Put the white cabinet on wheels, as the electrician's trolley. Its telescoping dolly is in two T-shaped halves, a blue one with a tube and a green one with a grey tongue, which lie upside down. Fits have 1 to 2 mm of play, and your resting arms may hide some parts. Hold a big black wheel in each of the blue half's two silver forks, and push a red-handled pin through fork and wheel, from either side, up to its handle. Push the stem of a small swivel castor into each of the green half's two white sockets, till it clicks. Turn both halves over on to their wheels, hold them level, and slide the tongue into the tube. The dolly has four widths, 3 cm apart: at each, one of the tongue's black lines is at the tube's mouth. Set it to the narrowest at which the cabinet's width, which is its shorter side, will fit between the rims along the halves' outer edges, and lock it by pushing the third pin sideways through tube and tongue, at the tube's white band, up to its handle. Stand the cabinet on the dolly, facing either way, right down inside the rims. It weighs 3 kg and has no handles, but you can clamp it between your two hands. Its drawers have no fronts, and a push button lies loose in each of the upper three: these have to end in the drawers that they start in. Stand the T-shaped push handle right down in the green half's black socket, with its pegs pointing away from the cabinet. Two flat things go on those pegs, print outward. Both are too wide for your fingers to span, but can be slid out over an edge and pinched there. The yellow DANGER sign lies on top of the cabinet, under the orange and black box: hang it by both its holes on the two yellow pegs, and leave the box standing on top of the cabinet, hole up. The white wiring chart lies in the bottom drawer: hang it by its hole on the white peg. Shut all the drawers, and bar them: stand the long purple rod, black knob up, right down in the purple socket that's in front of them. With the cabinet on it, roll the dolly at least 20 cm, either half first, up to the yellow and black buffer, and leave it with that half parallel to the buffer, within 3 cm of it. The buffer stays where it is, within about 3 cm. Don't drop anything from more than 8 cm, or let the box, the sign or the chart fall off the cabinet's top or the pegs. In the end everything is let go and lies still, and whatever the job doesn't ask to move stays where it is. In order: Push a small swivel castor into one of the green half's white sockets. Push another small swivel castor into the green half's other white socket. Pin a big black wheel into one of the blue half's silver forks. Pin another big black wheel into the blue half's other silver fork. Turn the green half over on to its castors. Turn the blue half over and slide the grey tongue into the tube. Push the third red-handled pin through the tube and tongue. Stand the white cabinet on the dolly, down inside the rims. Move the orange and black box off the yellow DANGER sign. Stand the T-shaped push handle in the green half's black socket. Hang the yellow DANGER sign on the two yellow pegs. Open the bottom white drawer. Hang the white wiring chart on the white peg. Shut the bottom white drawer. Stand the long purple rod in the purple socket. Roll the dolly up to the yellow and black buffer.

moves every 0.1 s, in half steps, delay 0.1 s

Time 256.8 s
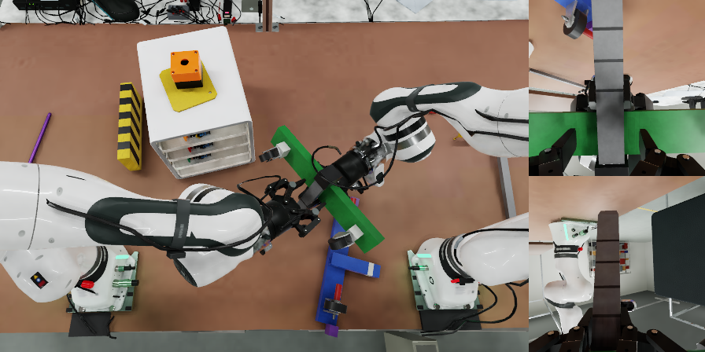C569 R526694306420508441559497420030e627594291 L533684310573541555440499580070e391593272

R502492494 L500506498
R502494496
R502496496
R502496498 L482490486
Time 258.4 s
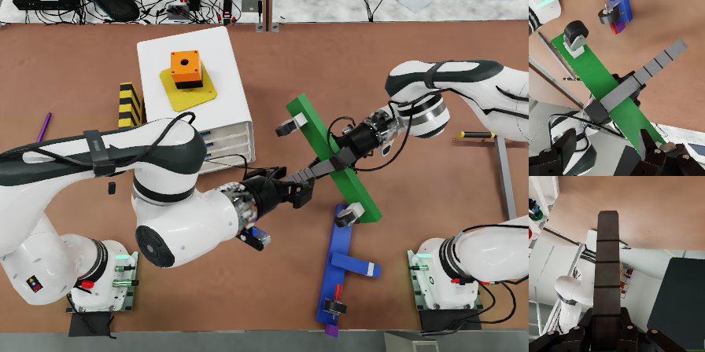C569 R534696331416524451555543428030e630594292 L522661314563559550423544545070e372592261

R569516661586494515490 L491448576434454491500
R579522657586492513490 L461442570436452493500
R587528657586490511490 L439436565438450493500
R597534653586486507490 L415428559444450495500
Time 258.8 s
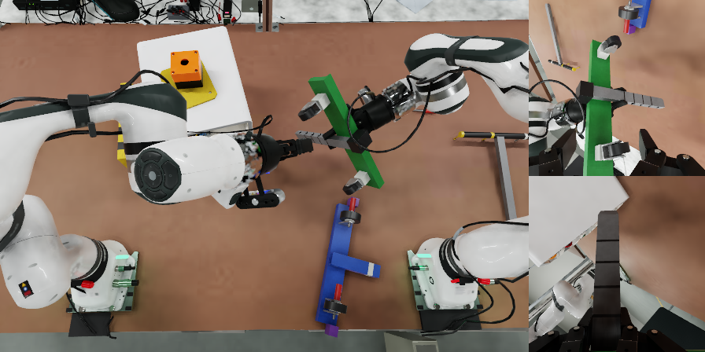C569 R546697353415538463552574458030e633594293 L518654327555572543419558505070e370592267

R603540651584484505490 L395420555448450496500
R609548647582482503490 L402426541458460496500
R615554645582480501490 L416434529466466496500
R623564639582476497490 L444452517474478496500
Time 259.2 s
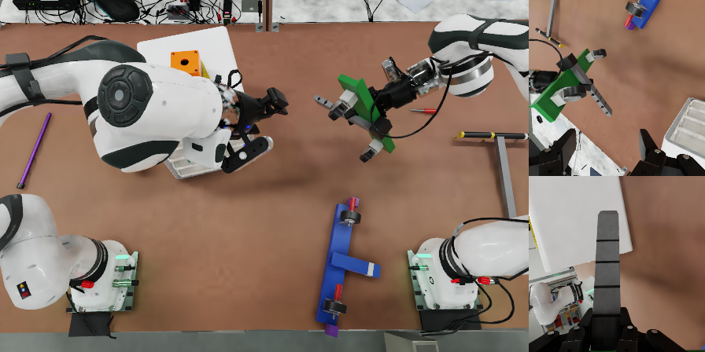C569 R563699372417550477552586500030e635594295 L504643337546580538423557471070e364593266

R629570633580474493490 L466466512480484498500
R635576623578472489490 L482478510484490498500
R639580617578470487490 L490482508488494500500
R643584607576468485490 L492482508488496500500
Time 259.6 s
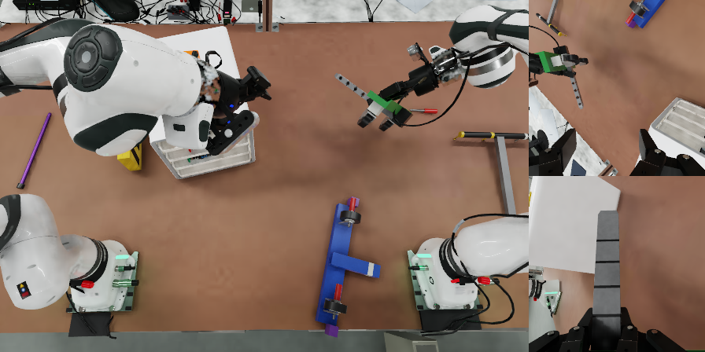C569 R583706389421560491552574543030e638595299 L498638340543583536427556459070e360593265

R647590599576466481490 L492480510490496500500
R647598589574464477490 L496484508492498498500
R645604581574462475490 L500488504492498498500
R631614567568462471490 L502492500492500500500
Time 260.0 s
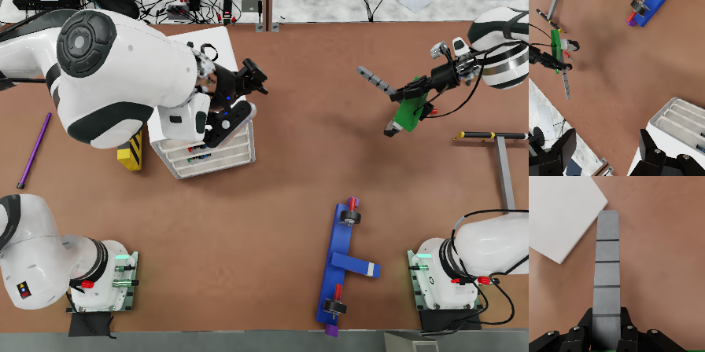C569 R606715401427568506547544577030e641596303 L496637342543583535428555457070e360593266

R617620557564462471490 L504494498494500500500
R582616545552468474490 L504494498494502500500
R552612534542476478490 L504494498494502500500
R526596524524486486490 L504494500
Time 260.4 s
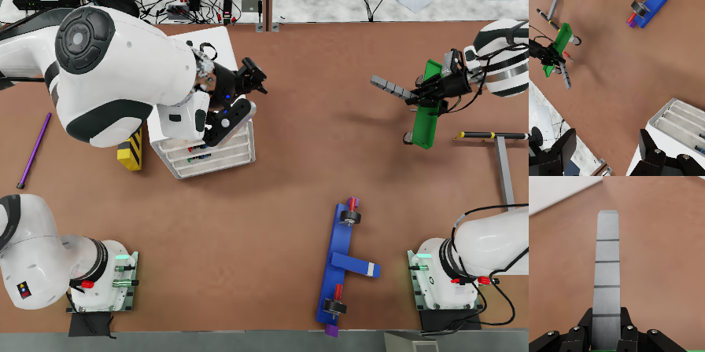C569 R622728407435574516534509594030e643599310 L496636342543584534429554455070e360593266

R512582518512494492490 L504496502
R504566514506498496490 L506500502
R502556518 L506502502
R500552520500502484490 L506504500
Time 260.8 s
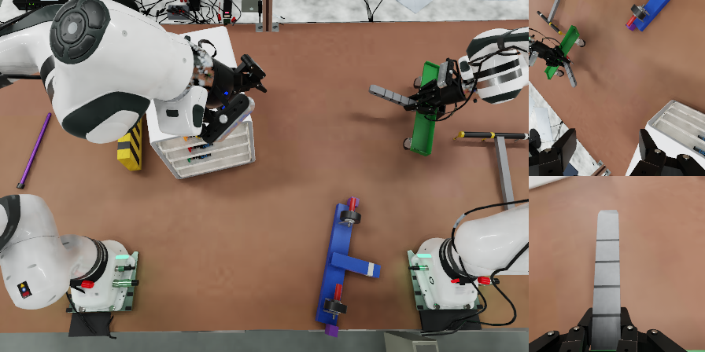C569 R624737407437575518529502596030e643601315 L496635342543584532429554455070e360593265

R496552522496502472490 L506504500
R490552522490502462490 L504502500
R482552518486500458490
R482550516486500456490
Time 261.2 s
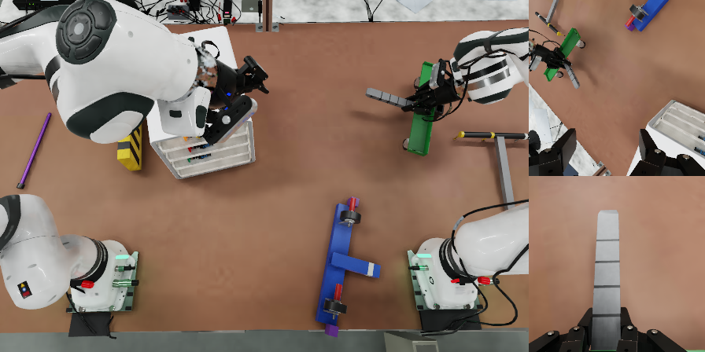C569 R624740408446582517530500595030e640602316 L496636341543585532428553455070e361593266

R488548518486502456490
R496548518488502456490
R502550520488502456490
R504558522490502464490
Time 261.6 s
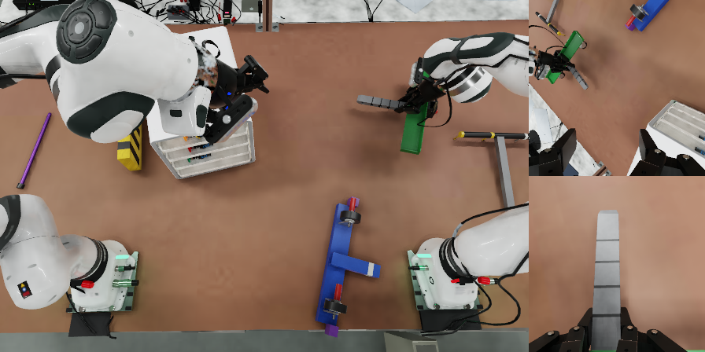C569 R619743408464593510530501596030e635602316 L497636342543585532428553455070e361593266

R502562524494502472490
R500564528498500480490
R500562530498500486490
R506552528500500490490
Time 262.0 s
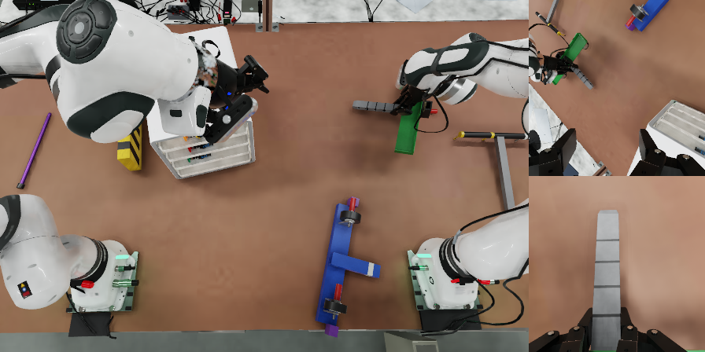C569 R617747408475597507530501595030e631603318 L497636342543585532428553455070e361593266

R510542528500500492490
R512534526502500492490
R512528524502500492490
R510528520502500492490
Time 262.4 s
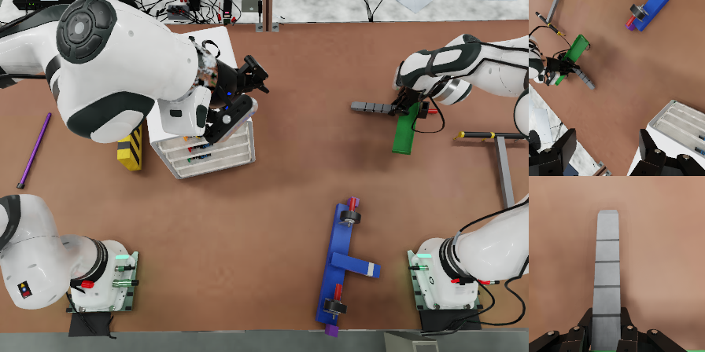C569 R617749409476597506530502595030e630605320 L497636342543585532428553455070e361593266

R510528518502500492490
R508528516500498494490
R506522512
R506520504
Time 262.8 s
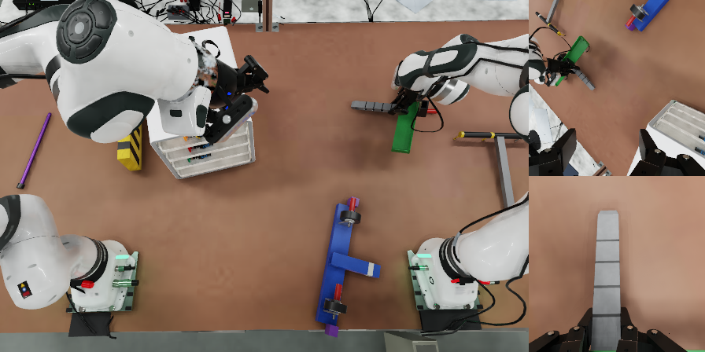C569 R617751412478597507531500595031e629606322 L497636342543585532428553455070e361593266

R508518498
R508518492
R508518488
R508518488
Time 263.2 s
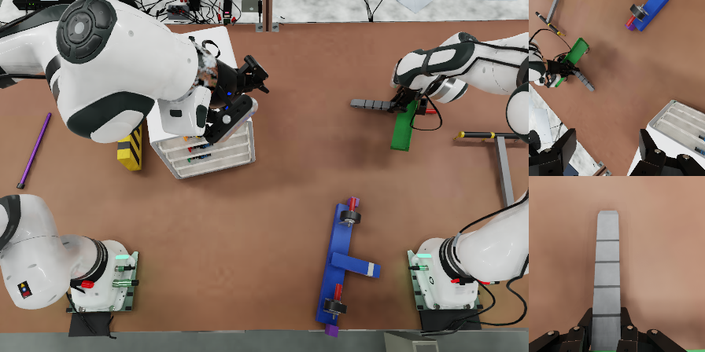C569 R617751413478597508531499595031e629606322 L497636342543585532428553455070e361593266

R508518488
R504510494498500498490
R498500500500500500490
R498500500500500500540
R500502500500500500540
R500502498500500500540
R500502496500500500534
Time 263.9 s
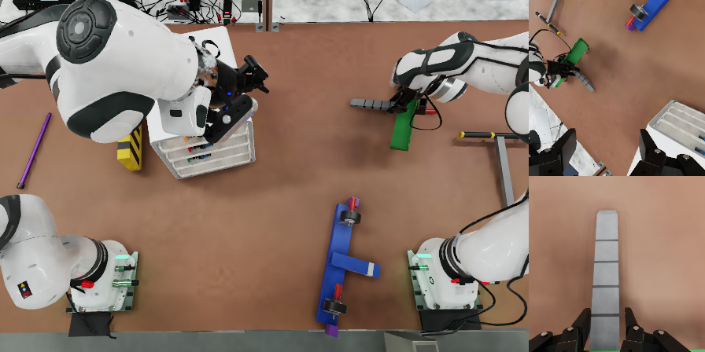C569 R617750414478597508531499595047e629607323 L497636342543585532428553455070e361593266

R500502494500500500521
R500502492498500500508
R500502492
R500502492
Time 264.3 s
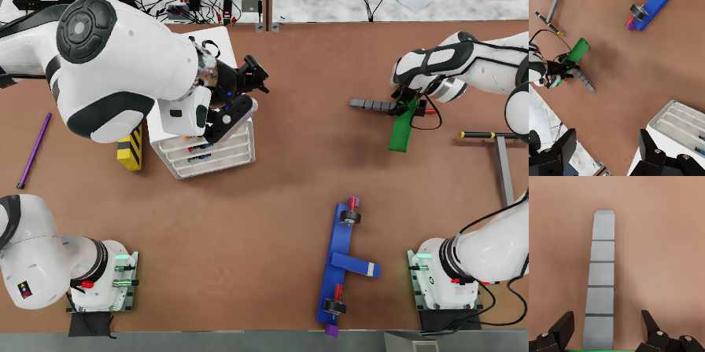C569 R617750414479597509531498595074e629607323 L497636342543585532428553455070e361593266

R500502492
R500502492
R500500494
R500500494
R500500494
R506472492
R512444490
R512406474500500496500
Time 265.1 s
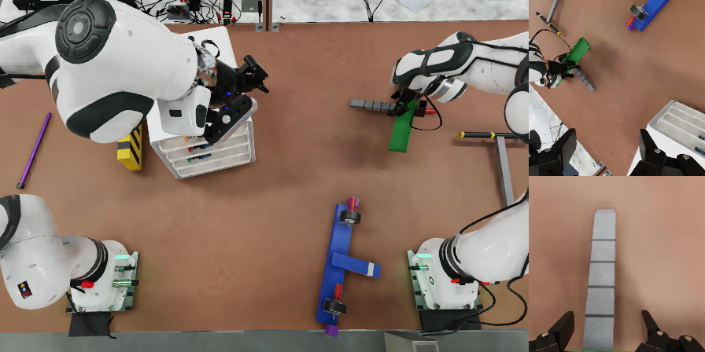C569 R617751413479598507531499595074e629606322 L496636342543585532428553455070e361593266

R506372458500500494500
R473370412498500488500
R443380369496498484500
R417408337496498482500
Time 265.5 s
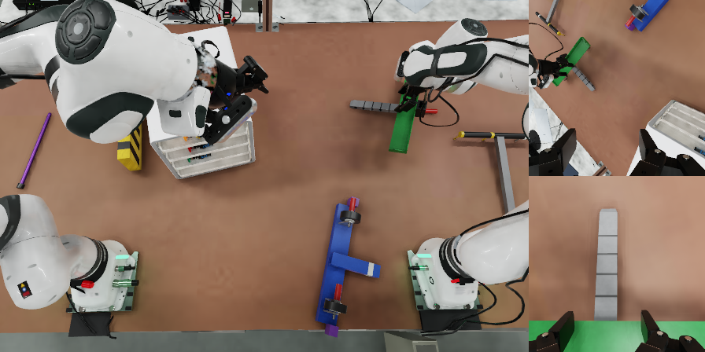C569 R618738409487599505530499595074e631601313 L496636341543585532428553455070e361593266

R408430323496498482500
R408448321498498484500
R412458325498498484500
R414462329498496484500
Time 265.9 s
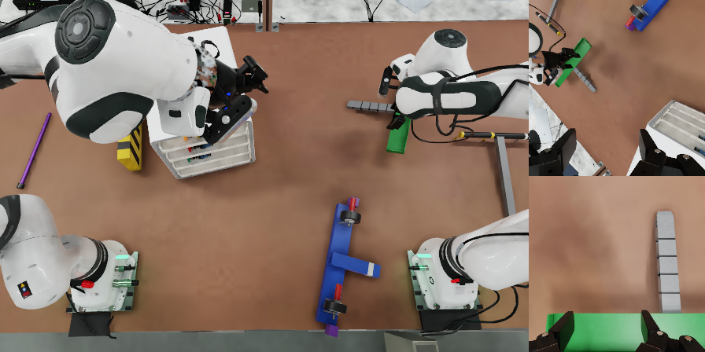C569 R604730385499600501530499595074e634594294 L496636341543585532428553455070e361593266

R416464333498496484500
R417466337498496482500
R419468341498498482500
R419470343498498482500
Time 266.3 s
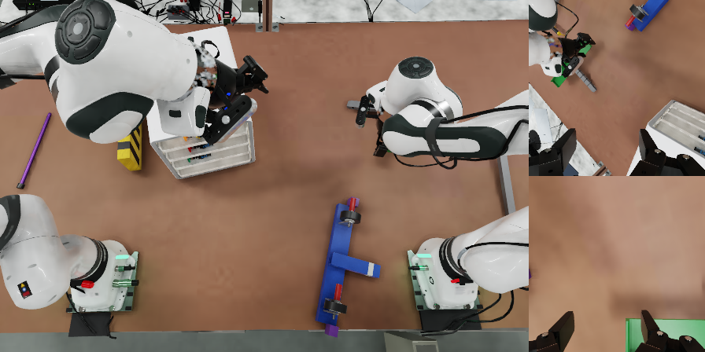C569 R590728360510599497528500596074e636592282 L496636341543585532428553455070e361593266

R419472345498498482500
R419476345498498482500
R415478343496498484500
R411480341494498484495
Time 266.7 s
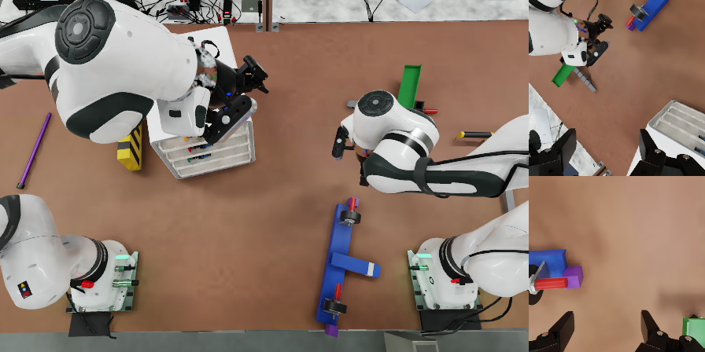C569 R578726337523597496527497596074e636592275 L496636341543585532428553455070e361593266

R407480343492500484495
R403484343490500484500
R397492341486500482500
R397508337484502480500
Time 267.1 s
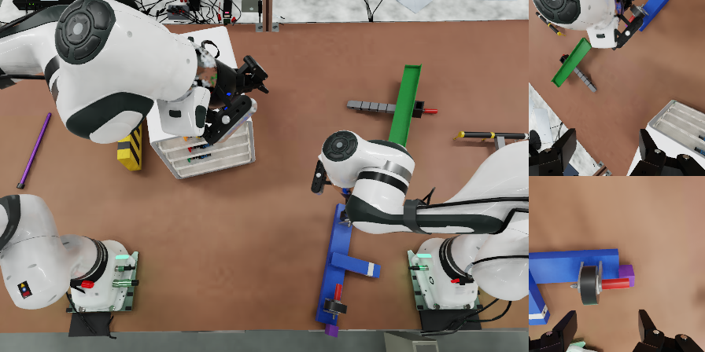C569 R567724313533595497525494597070e632592273 L496636341543584532428553455070e361593266

R396518333482502478500
R409536341480502476500
R423548351480502476500
R453556386480504480500
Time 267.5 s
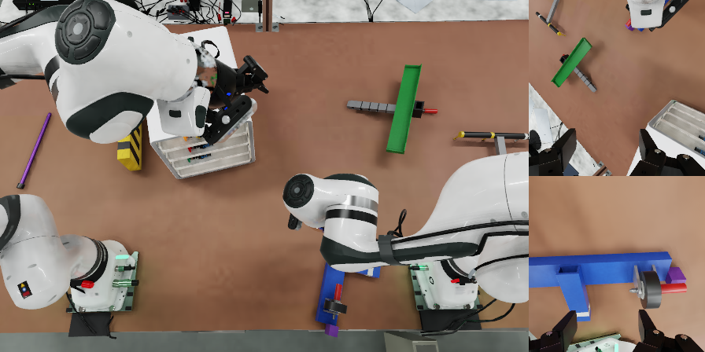C569 R556726291543590496523494597070e621594278 L496636341543584532428553455070e361593266

R477558418482504484500
R492546450486504490500
R498534470490504494500
R494522478492502500500
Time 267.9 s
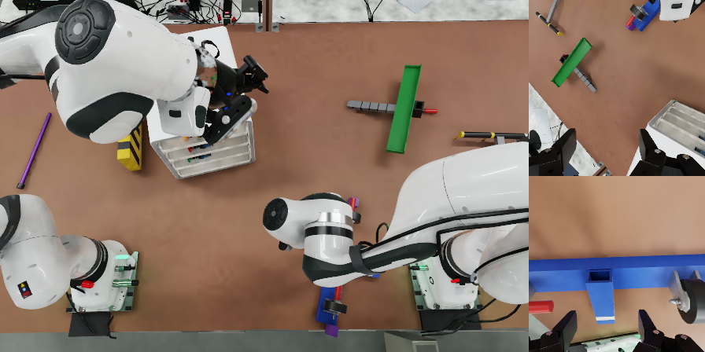C569 R555735280551585490524497597070e609598285 L496636341543584532428553455070e361593266

R492516484494502504500
R488510486496500504500
R490508486496500504500
R490506488496500504500
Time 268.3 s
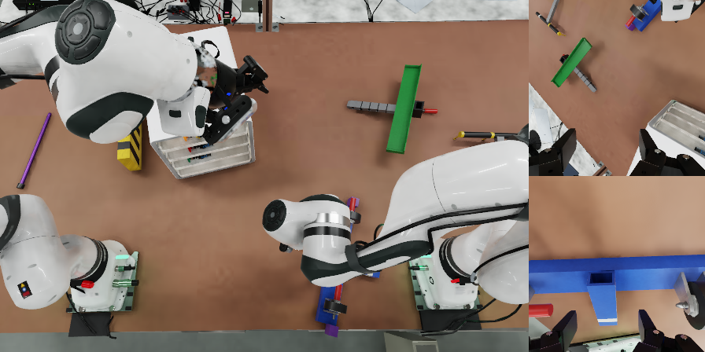C569 R555737279552584489524498597070e607599286 L496636341543584532428553455070e361593266

R490506488496500504500
R488504488496500504500
R488504488496500504500
R490504488
R494502488
R496500490
